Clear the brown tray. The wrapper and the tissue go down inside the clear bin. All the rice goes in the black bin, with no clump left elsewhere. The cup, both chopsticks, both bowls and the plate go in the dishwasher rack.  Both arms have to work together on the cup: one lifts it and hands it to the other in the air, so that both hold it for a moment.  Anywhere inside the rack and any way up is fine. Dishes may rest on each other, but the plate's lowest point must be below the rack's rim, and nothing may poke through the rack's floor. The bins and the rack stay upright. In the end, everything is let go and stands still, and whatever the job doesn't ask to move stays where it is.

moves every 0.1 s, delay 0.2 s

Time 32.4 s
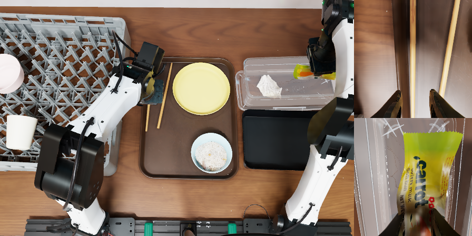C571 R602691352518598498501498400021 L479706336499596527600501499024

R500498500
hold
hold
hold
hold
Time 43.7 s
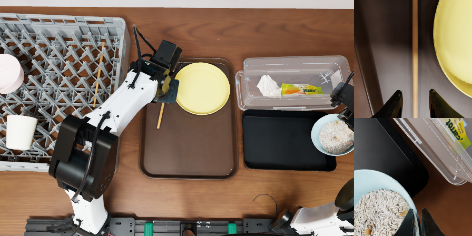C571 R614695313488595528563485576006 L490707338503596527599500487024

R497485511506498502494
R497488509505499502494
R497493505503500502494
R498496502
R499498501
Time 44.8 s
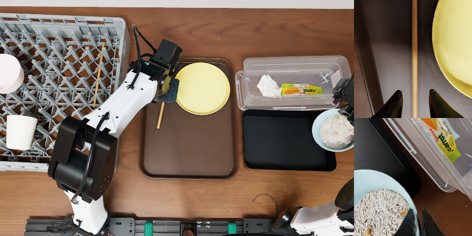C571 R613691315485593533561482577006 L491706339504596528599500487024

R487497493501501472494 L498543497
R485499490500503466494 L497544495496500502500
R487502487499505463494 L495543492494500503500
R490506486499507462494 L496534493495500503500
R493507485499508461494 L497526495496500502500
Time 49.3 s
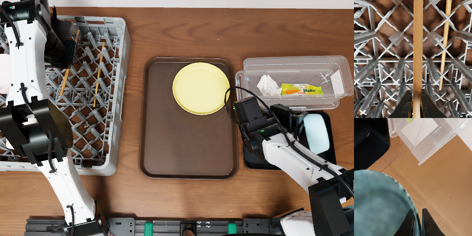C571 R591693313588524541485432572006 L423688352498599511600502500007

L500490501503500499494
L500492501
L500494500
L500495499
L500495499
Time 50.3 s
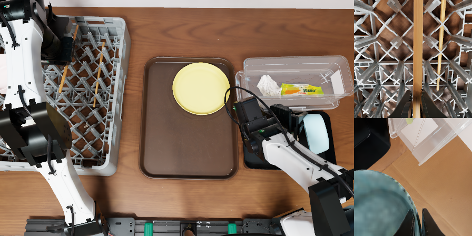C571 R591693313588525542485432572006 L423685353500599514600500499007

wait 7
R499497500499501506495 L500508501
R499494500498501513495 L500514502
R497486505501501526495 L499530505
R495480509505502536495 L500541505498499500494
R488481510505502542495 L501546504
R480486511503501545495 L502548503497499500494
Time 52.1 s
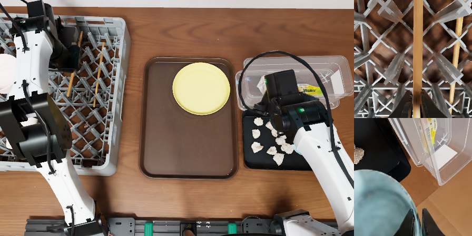C571 R583684313552578536534443575006 L422702357499598518600501500007

R450493510502503549495 L502522497495500500494
R449494510501503549495 L502521497495500500494
R448493509500502549495 L502521497495500500494
R448490509499502550495 L502521497495500500514
R447488509499502550495 L502520497495500500506
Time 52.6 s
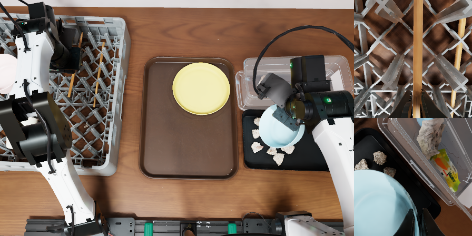C571 R569680316506592538565467569006 L422703357499598517600501501007

R447486510499502551495 L502510496496500500500
R447485510499501551495 L502497496
R454490504497500545495 L502472494
R460494499495499538495 L502452493
R471496497494499527495 L521442495504498498518
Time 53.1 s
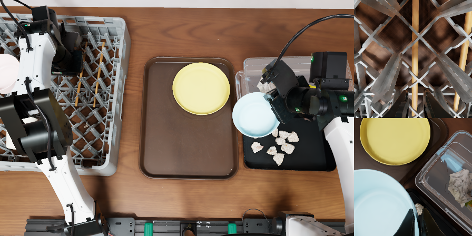C571 R554675321460581543576503565006 L422706355500599511600499501013

R480495497495499518495 L541440498508497496518
R487497498496499512495 L564448495509495493509
R491498499497499509495 L579455494510493489500
R493499499497498507495 L584468488508491486500
R494499499497498506495 L583479486505489484500
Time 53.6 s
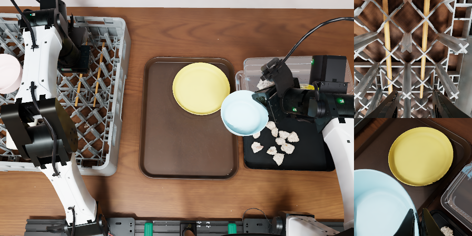C571 R549673320446573542574518564006 L439692351504599511600496503030

R495500500498499505495 L582490485504488484500
R496501500498499503495 L582496485504488484500
L577508484503488483500
L572518483502488483500
L560523483500488484500
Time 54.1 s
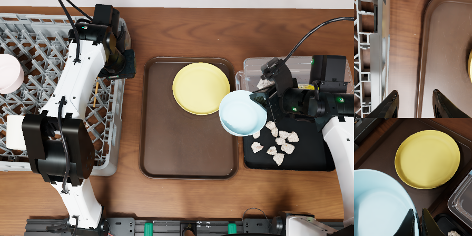C571 R547673320442571540572524565006 L473695347518596519597480510030

L552524484499489486500
L537512489500491489500
L526504491500493491500
L514495495500495494500
L508491497501497495500
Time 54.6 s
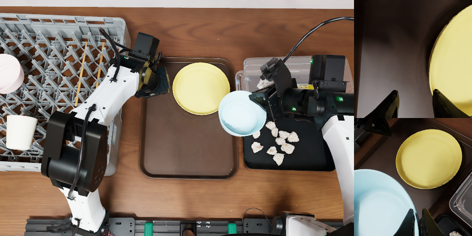C571 R547673320441571539572524565006 L492708342529593522592467521030

L506488499502499496500
L505488499502500497500
L506486499502501497500
L506486500502501497500
L505486500502501497500
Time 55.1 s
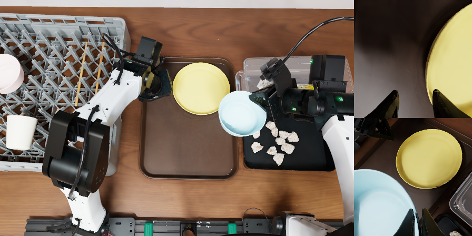C571 R547673320441571539572524565006 L492709341529593522591466524030

L504488500502501498500
L502493500
L501497500
hold
hold
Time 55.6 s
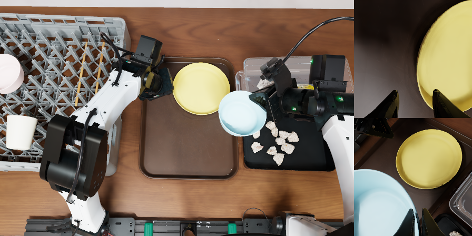C571 R547673320441571539572524565006 L494706341532592523590463523030

L500499502
L500499502
hold
L500499502
L500499502
L500499502
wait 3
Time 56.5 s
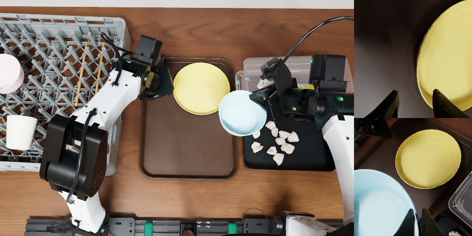C571 R547673320442571539573524565006 L494706341532592523590463523030

hold
L502507502
L505512503
L511526506
L515540507
L512545503496499502500
L506540499495499503500
L501529498497498503500
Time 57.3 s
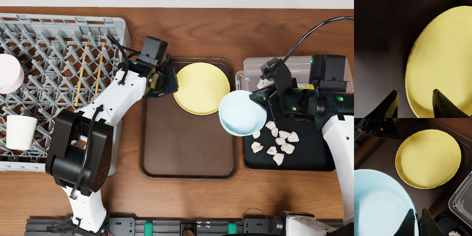C571 R547673320442571539573524565006 L499712344534591525590461520030

L500524499498498502500
L499522497497498502500
L497523494496499503500
L496522494496499503500
L496520494497499503500
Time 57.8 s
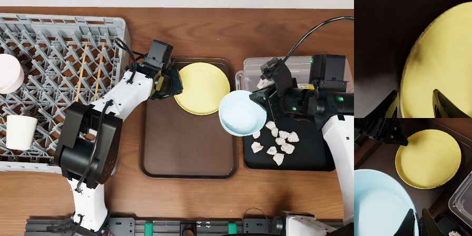C571 R547673320442571539573524565006 L501715346535590526589460521030

L496520494497499503500
L496520494496499503500
L496520493496499503500
L496518493496499503500
L497511495498499502500
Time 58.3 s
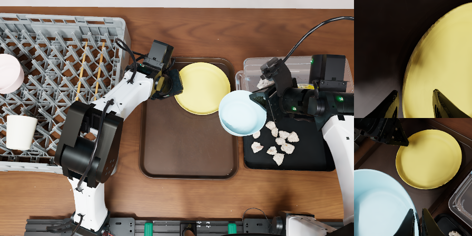C571 R547673320442571539573524565006 L501717345534591525590461521030

L498504498
L499501500500500500470
L499500500500500500470
L500500500500500500491
hold
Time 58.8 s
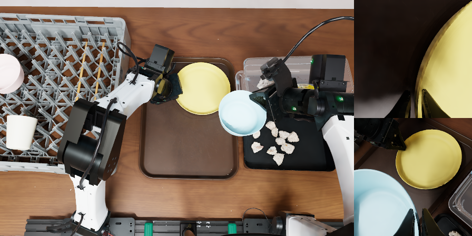C571 R547673320442571539573524565006 L500720344531592524590463523004

L500493500
L500487500
R494500500 L498469501
R487500501 L497451503
R469501502 L481435509504498498497
R453502501 L467422519508496497497
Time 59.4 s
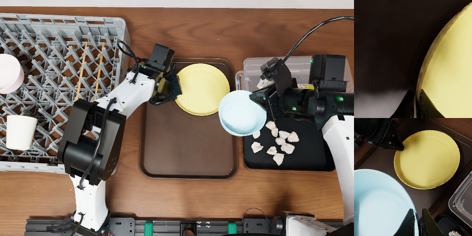C571 R546673320442571539573523565006 L498718341529594517591468525004

R438506499498502501495 L452416525511494496497
R432511497495505500495 L444417527511493495497
R430515497493506500495 L441427522510495496497
R431518500492508499495 L440435519509496496497
R432515505494509498495 L436447518509497496497
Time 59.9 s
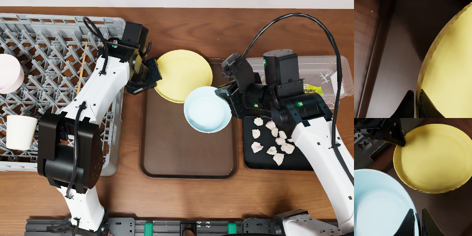C571 R518672321438569538567521571006 L479697345525595520588469536004

R430506509498509499495 L432454518510497497497
R429502510500509500495 L430463517509498497497
R429503510500508500495 L429472516508498498497
R428504510500508499495 L430482516507498498497
R427503510500507500495 L429490515505498498497
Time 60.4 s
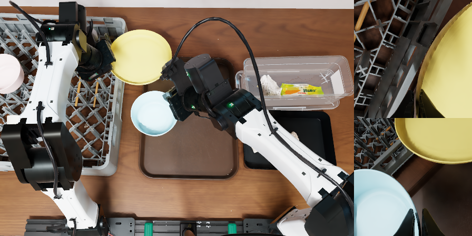C571 R486676322440572536569523569006 L449686351523594526583467545004

R427502509501507500495 L429492514505498498497
R428503508501507500495 L428490516506498498497
R435504508501506499495 L436488514506499498497
R442505507501506499495 L444489514506500498497
R459503507501505500495 L462488511507501499497
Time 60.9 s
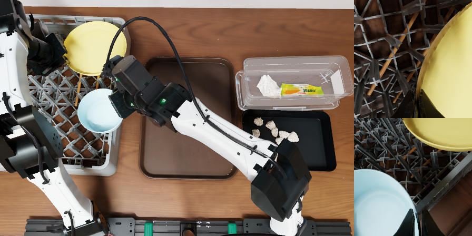C571 R452678324441572536570523568006 L417687355521594528577467554004

R472501506502505500495 L474488510507502499497
R487500504501504500495 L488487506506503499497
R495500504501503500495 L495486506506503498497
R499501502 L498488503505502498497
R499503501 L498488503505502498497
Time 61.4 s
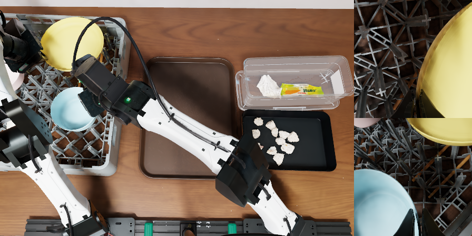C571 R441678326442572538572523566006 L407687358521593529577466554004

R499504501 L498488503505501498497
R499504501 L498488503505501498497
R499504501 L498490502504501499497
R499502500 L499492501
L500495501
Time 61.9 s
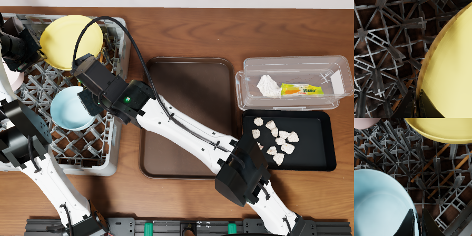C571 R441679326443572539573523565006 L406686358522592532577463553004

L500496500
L500497500
hold
hold
R500504500 L499504500
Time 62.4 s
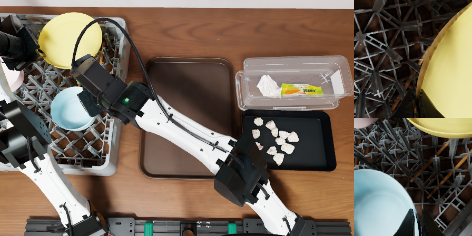C571 R441679326443572540573522565006 L406685359523592533577462552004

R499509500 L498510500
R500522500 L498524500
R502538499 L499536497
R505540496498500496495 L501531494
R506532496498500497495 L501519494
R504522497 L501507496
R504519497 L501502496
